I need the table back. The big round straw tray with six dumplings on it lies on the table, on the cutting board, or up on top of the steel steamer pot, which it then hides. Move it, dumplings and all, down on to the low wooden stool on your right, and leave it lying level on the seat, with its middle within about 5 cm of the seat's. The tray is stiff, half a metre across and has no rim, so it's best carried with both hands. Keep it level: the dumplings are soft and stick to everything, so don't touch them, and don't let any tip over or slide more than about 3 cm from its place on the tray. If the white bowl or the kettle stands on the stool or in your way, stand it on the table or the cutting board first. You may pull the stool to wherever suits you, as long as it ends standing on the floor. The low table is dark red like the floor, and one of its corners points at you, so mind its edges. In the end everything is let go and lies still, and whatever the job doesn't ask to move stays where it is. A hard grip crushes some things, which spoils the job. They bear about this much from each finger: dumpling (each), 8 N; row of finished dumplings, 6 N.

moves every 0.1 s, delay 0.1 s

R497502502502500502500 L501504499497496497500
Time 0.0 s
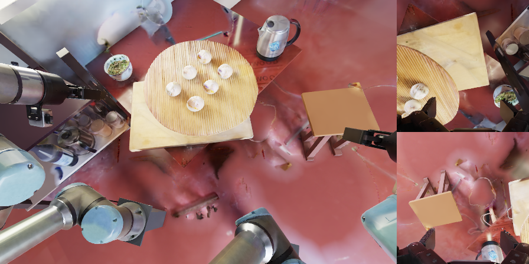C567 R589615291514587547403502525088 L407615332511587547402501521088

R495504503503500505500 L502508499494492495500
R489508506507499510500 L505513498488484489500
R485511508509499513500 L507514497485478486500
R480516510512499517493 L510514496482472481495
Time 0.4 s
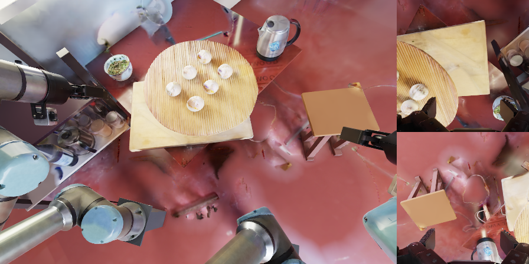C567 R586617292507585552403493524088 L408618332514591540401512507088

R478518511512499518493 L511513496482470480495
R477520511512499519492 L513511496482468479493
R477520511512499519500 L513509496482468480500
R477521511513500520500 L514507497481467479500
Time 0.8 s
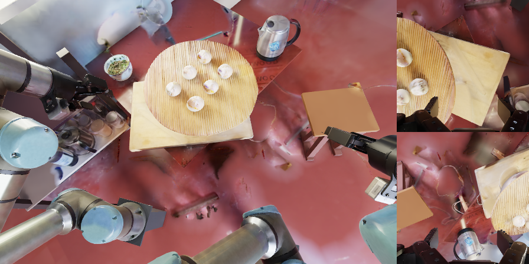C567 R578624296487576564408467520080 L412623330525593526412533465082

R477521512513500520500 L514507497480466479500
R477521512513500519495 L514506498479466479500
R478521512513500519495 L514506498479468480500
R478520512513501518494 L513506499478469481495
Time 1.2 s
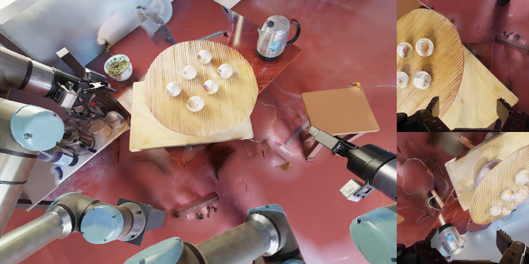C567 R569632301469558575419442512077 L417625329541590516447537424080

R478519513513501518500 L513506499477470481495
R477519513513501518500 L511507499475471481493
R477519514513501519500 L511507499475472481500
R476519514513502519495 L510508499473472482500
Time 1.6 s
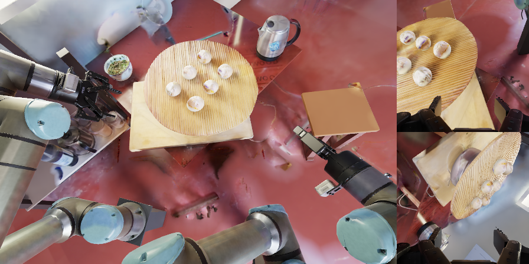C567 R561639305459536584435424501073 L422628328558581508488518402074

R474518515514503519495 L509508499471473481500
R473518514513504519493 L507509498470475481500
R472518514512505519500 L506509498470477481500
R470520514510507519500 L506510498469478480495
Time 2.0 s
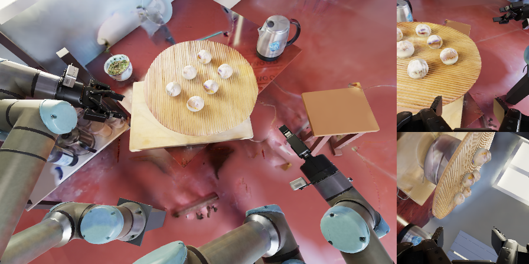C567 R551646311457511590455411489067 L425631327574567503522480404073

R469522515509508519500 L505511498467479479495
R468524513505509518500 L503512497467481478493
R469526511502510517500 L502513496468483477500
R470528508499511515494 L501513495468484476500
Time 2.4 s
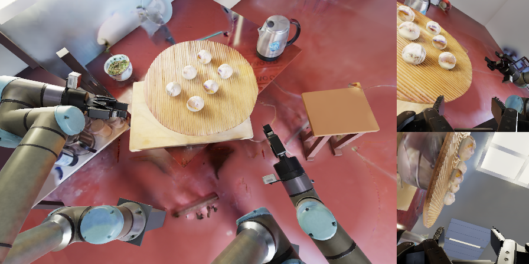C567 R540654316466492594476404483066 L427635326589545500532437430067

R470530507497511514494 L500513496468485475500
R470531505494511513492 L498513497470486473500
R470531503493512513500 L497513498472486471500
R471526501493512512495 L496514501475484469495
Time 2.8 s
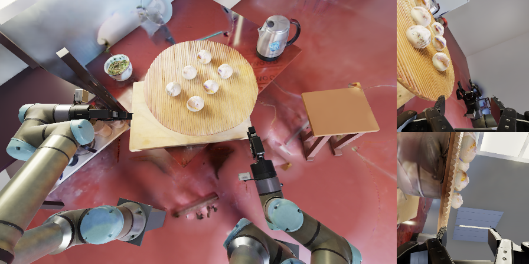C567 R529665319482491598492401490059 L427640325599514506516407467066

R472521501494512511500 L495515504476483468495
R477513500496509508495 L493522512480477471493
R482508499498507506500 L492527517482473474500
R491502500499504503500 L495540527487466488500
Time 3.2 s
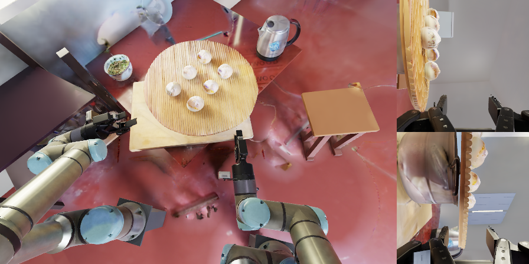C567 R519672319497497600504400497054 L425646327593481532481402495060

R496501500 L498549531489463499500
L505549529494467516500
L508542523497474523500
L510525515500485523495
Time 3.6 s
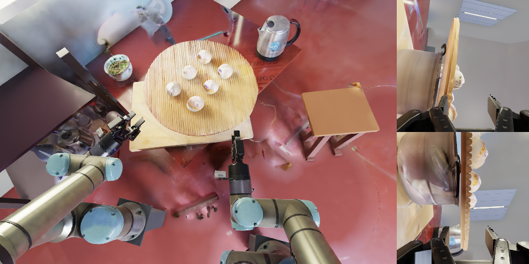C567 R518672319499498600506400498052 L425663338571489570485401498059

L508515510501491518495
L504504504501497509495
L502501502500499504500
hold
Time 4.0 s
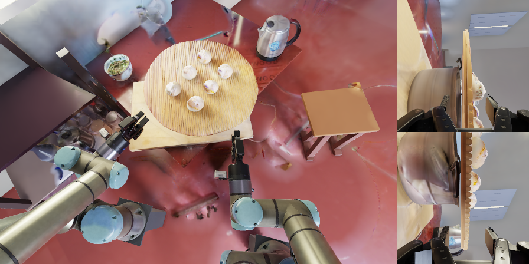C567 R518672319499498600506400498052 L427668341563502578506400497053

hold
hold
hold
R500500506 L504497504
R499501512500499502500 L507496508500500501500
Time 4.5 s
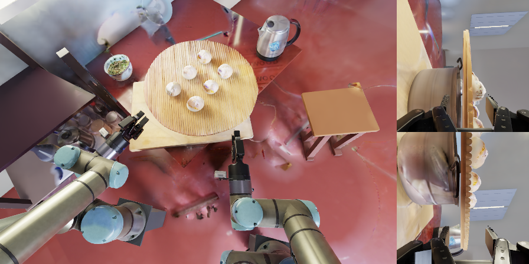C567 R518672319499498600506400498052 L427668341563502577506400498053

R499501519499499503500 L511496514499500502500
R499502522 L513497517499500503500
R500501525 L516498519
R499501526499500501500 L517499519
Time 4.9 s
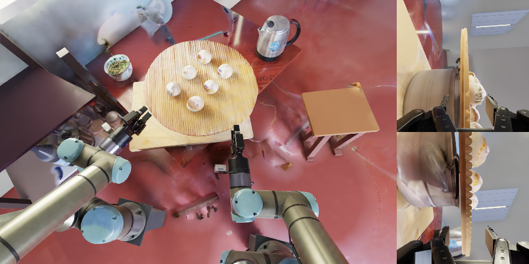C567 R518673325499499600509400499052 L431667346563504577508400498053

R499500524 L515501518
R499501521 L513501516
R500501515 L510501512
R500500512 L508501509
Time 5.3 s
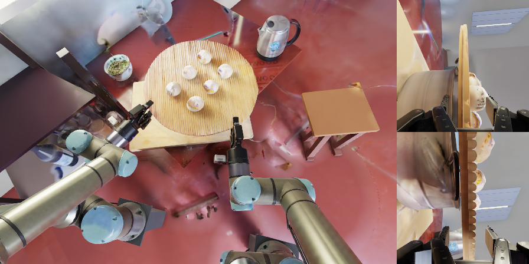C567 R518673333499499600509400499052 L437667352563504577509400498053

R500499506500500500460 L504501505499500501460
R499499503500500500460 L502500502499500501460
R499500500500500500460 L500500500500500500460
R499500501500500500466 L500500500500500500464
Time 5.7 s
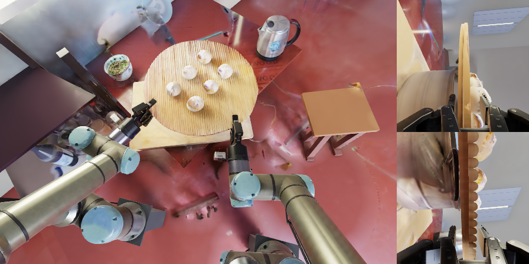C567 R518673336499499600509400499028 L438667354563505577510400499030

R500500501500500500479 L500501500500500500478
R500500501500500500479 L500500500500500500490
R500497500500500500479 L500498500500500500492
R500494500 L500497500500500500492
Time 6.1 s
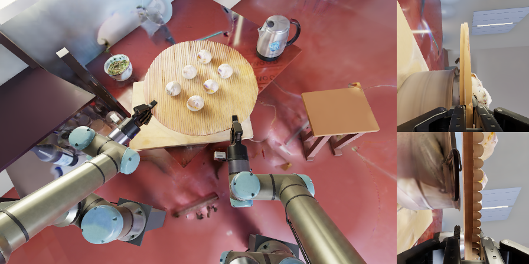C567 R518673336499499600509400500022 L438667354563505577509400499009

R500489500500500498490 L500494500500500499492
R500485501 L500492500500500498492
R500480501501500496490 L500490500500500496492
R500477501500500496490 L500489500500500496492
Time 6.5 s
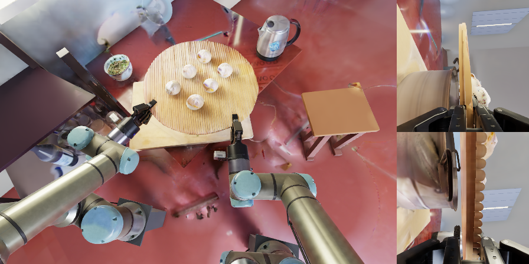C567 R518669336499500600508400500022 L438665354563504578508400499009

R500476500500500495490 L500489500500500495492
R499476500500500496490 L500489500500500496492
R499480500501500497490 L500491501500500496492
R499482501500500497490 L499491501500500497492
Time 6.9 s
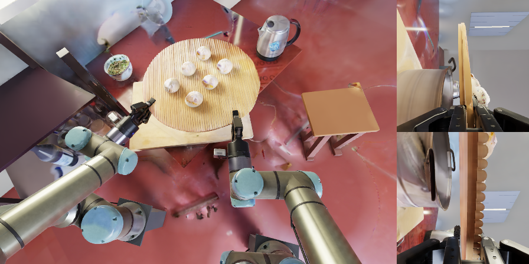C567 R518662335499500600502400500022 L438661354563501578502400500009

R499490501 L500495501
R500494501 L500497500
hold
hold
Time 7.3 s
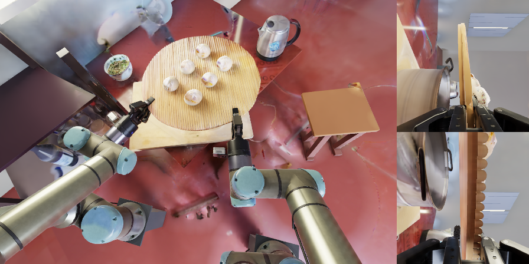C567 R517658336499501600500400501022 L438660354563500578500400500009

R502498500 L503498500
R505497499 L505497499
R513494497 L513493496
R520491495501499500490 L520491493
R534487493 L533486490501499499492
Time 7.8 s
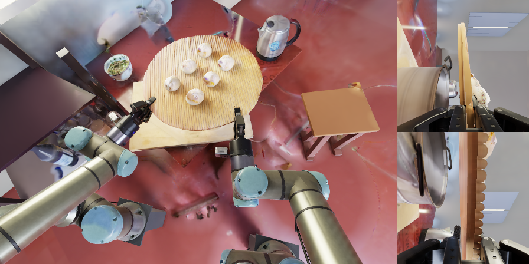C567 R520657335499500600500400500022 L441658353563500578500400500009

R542484492502498500490 L541484488
R553481492502498499490 L552481487502498499492
R557481492503498499490 L557480488503498500492
R562481494 L562480491503499500492
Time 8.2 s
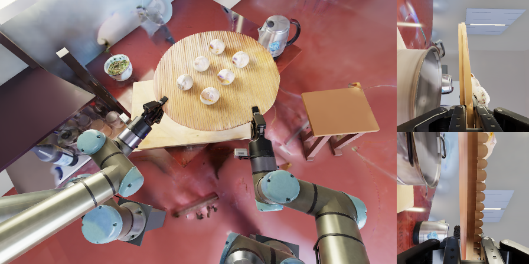C567 R537651332496498600500400498022 L457653349562498579500400498009

R563482494502500500490 L563481493503500500492
R564483496 L564483496
R564483497 L564484497
R563485499 L564485500
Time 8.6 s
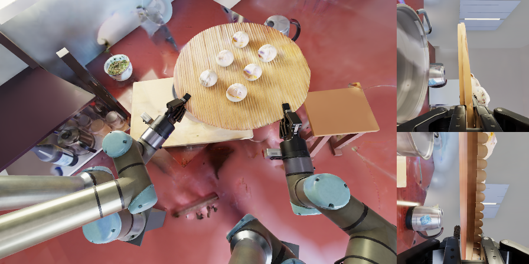C567 R560644330496496600499400496022 L480646347561496579500400495009

R563487499 L564487501
R563490500500501500490 L564490503500501500492
R562491500 L563491504
R562494501500502500490 L563494506500502500492
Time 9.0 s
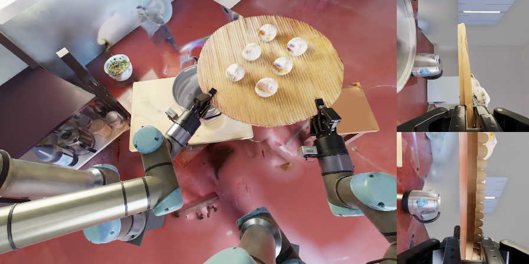C567 R583640330497496600499400496022 L503641347562496579499400495009

R563495501 L564495506
R563499502500502500490 L564498508500502500492
R563500503500502500490 L564500508500502500492
R562504503500503501490 L563504509500503500492
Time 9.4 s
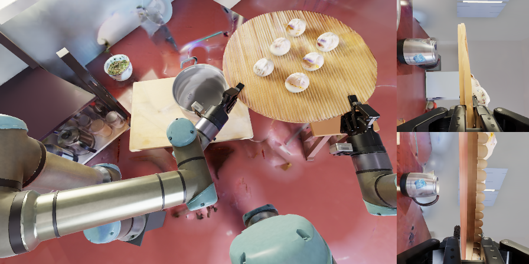C567 R606638331499496600499400496022 L527640350563496577499400495009

R562507503 L563507509
R561512502500503500490 L563512509500503500492
R560515502500503500490 L562515510
R558520502500503500490 L560520510500503500492
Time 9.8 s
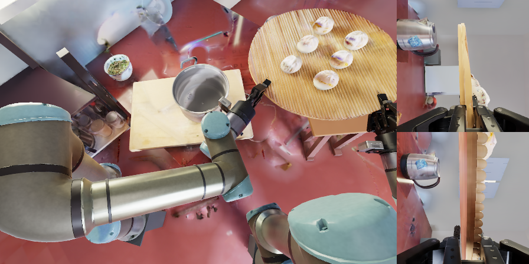C567 R629641332502496600499400496022 L550643353566496575499400495009

R557523502500503500490 L559523509500503500492
R555529501 L557530508500503500492
R553532501500503500490 L555533508500503500492
R550539500 L552539507
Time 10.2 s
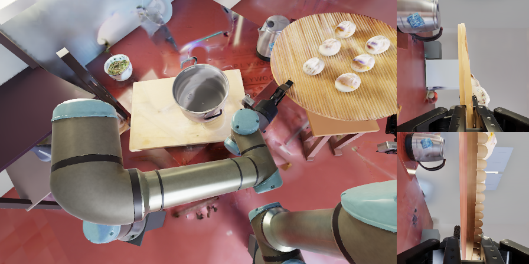C567 R650650332506496600498400496022 L572652356568496573499400495009

R547542500500503501490 L549541507500503500492
R543547498 L545547506
R540549498500503500490 L542549505500503500492
R536553497 L537553503
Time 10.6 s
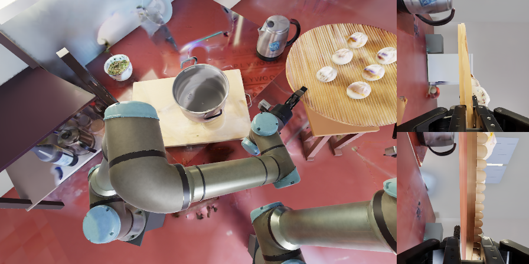C567 R667666332509496600499400496022 L590667359571496571499400495009

R533555497500503500490 L535555503500502500492
R529557496 L531557501
R527559495 L529559501500502500492
R523561494500502500490 L524561499
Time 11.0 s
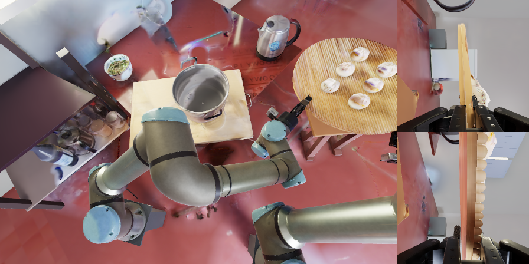C567 R678686331511496599498400496022 L602688360572496569499400495009

R520562494 L522562499500502500492
R516560493 L517559498500502500492
R514557493500502500490 L515557497
R510552493 L511552498499502500492
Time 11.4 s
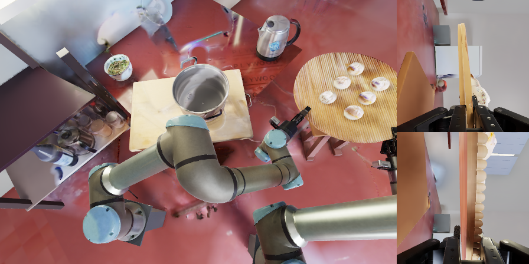C567 R685708329513496599498400496022 L610710359574496567499400495009

R508547494 L509548498
R505539495500501500490 L506539498
R503534495 L503534498500501500492
R501526496 L502525499
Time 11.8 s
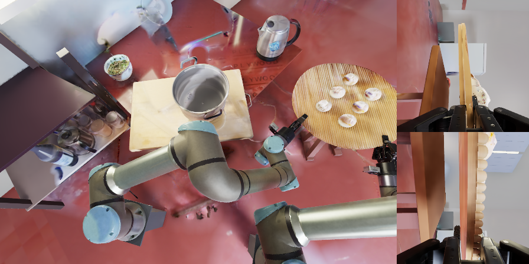C567 R688725327515496599498400496022 L613726358575496566499400496009

R501521496500501501490 L502521499
R500513497 L501513500
R500511498 L500511500
R500506499 L500506500
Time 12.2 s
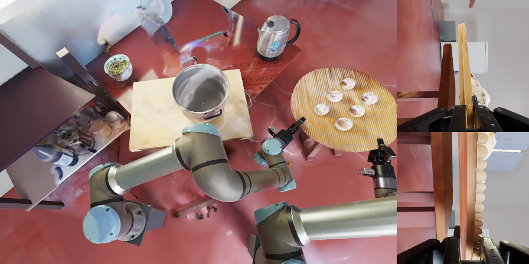C567 R688731326516496599498400496022 L613733358575496565499400496009

R500504499 L500503500
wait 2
R500503499 L500503500
R500505499 L500505500
R501507499 L500507500
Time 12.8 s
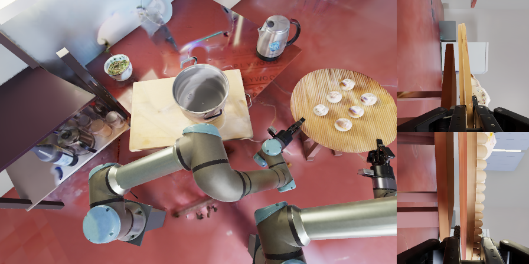C567 R688733326516496599499400496022 L613734358576496565499400496009

R501508500 L500508500
R501509500 L501509500
R501509500 L501509500
R501508500 L501508500
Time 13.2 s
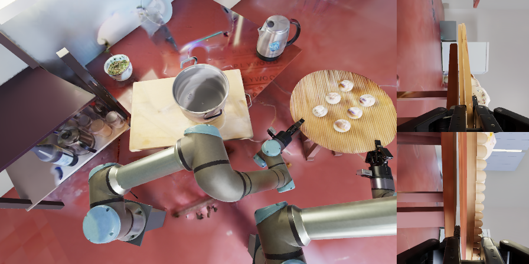C567 R688736326516496599499400496022 L613737358575496565499400496009

R501507499 L500507500
R501504499 L501504500
R500502499 L500502500
hold
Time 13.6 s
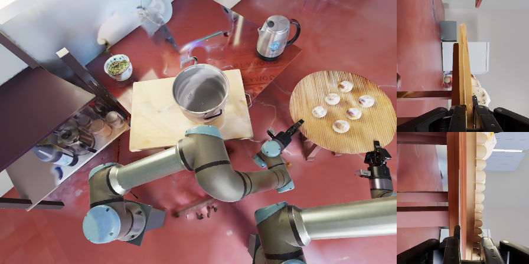C567 R688738325516496599499400496022 L613739358575496566498400496009

hold
hold
R500501500500501500540 L500501500500501500540
R500500500500501500540 L500500500500501500540
R500500500500500500540 L500500500500500500540
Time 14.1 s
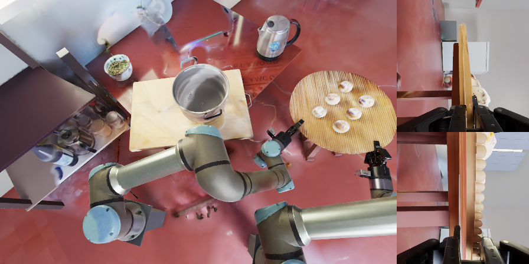C567 R689738325516496599499400496027 L614739358576496565498400496015

R499500501500499500530 L499500501500500500540
R500500500500500500517 L500500500500500500531
L501500499500501500519
R499501494 L495499497500500500507
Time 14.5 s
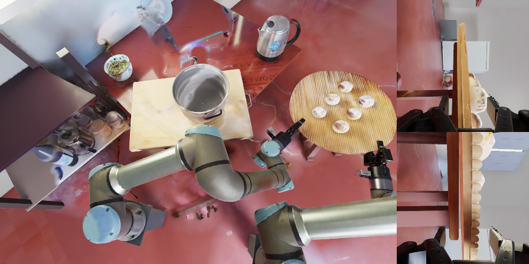C567 R689738325516496599499400496063 L613739358576496565499400496060

R498500488 L491500492
R496500478 L483499485
R496498472 L480498481
R495498465 L474497477
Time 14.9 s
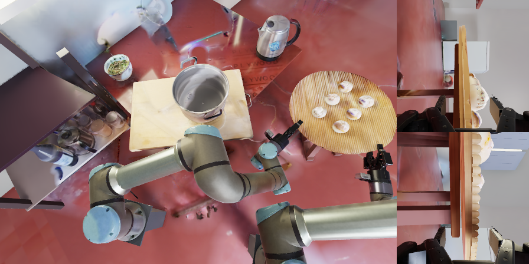C567 R687738320517496599499400496063 L609740354576496565499400496064

R495498463 L473498475
R496498466 L475498477
R496498471 L479498480
R498498483 L488498489
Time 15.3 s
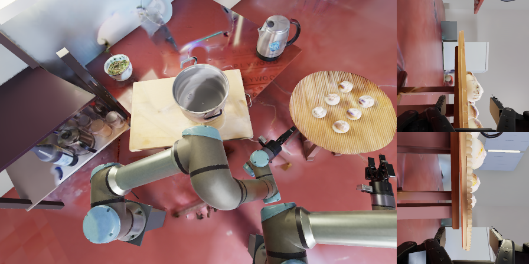C567 R685738308517496599499400496063 L599740346576496565499400496064

R500499492 L496498495
R501499500
hold
hold
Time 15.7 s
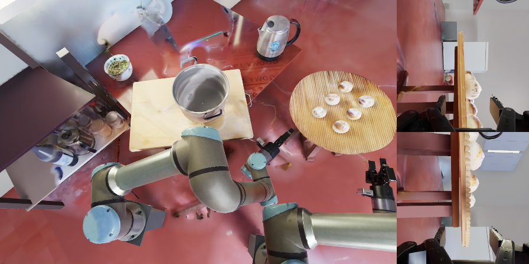C567 R685738305517496599499400496063 L597739344576496565499400496064

hold
hold
hold
hold
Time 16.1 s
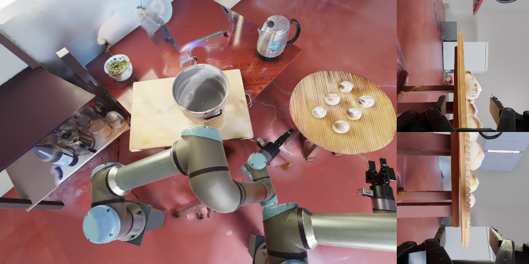C567 R685738304517496599499400496063 L597739344576496565499400496064

hold
hold
hold
hold
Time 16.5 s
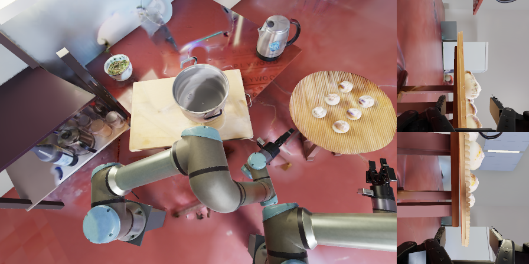C567 R685738305517496599499400496063 L597739344576496565499400496064

hold
hold
hold
hold
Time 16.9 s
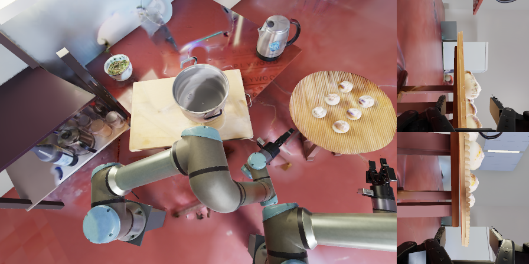C567 R685738305517496599499400496063 L597739344576496565499400496064

done
